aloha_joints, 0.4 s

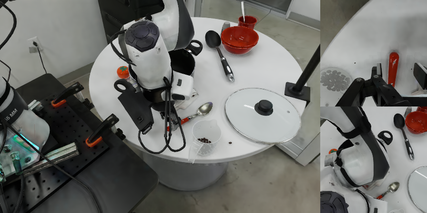R joints 10 39 -25 -139 113 164 -106, 353 -194 42, 16 -4 -99, 25 97 0, 49. Camera 54 -478 589, 45 48 -75, 70 -71 -4
[0.169, 0.675, -0.439, -2.433, 1.967, 2.869, -1.853, 0.59]

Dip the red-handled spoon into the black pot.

[0.167, 0.787, -0.429, -2.355, 2.038, 2.843, -1.885, 0.11]
